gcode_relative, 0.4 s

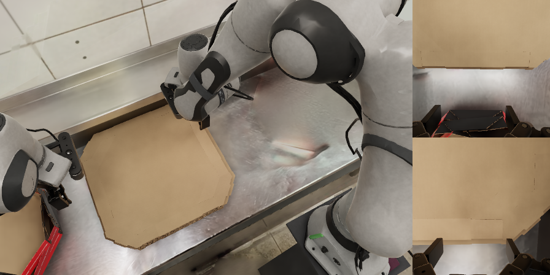R 515 -149 96, 0 1 -100, 100 -2 0, 85. L 430 300 174, 0 1 -100, -100 1 0, 86. Camera 6 75 988, 42 -22 -88, -45 -89 0

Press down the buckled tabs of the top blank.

T1 G91 G1 X-23.4 Y-34.3 Z22.9 A-0.1 B-0.6 C0.1 S85.6
T2 G91 G1 X0.0 Y0.0 Z0.0 A0.0 B0.0 C0.2 S85.9
